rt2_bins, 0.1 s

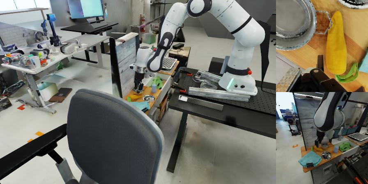R 614 175 86, 11 10 -99, -70 71 -1, 60. Camera 141 1069 756, 38 -73 -56, -89 -46 0

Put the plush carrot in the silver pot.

0 128 128 128 128 128 128 74
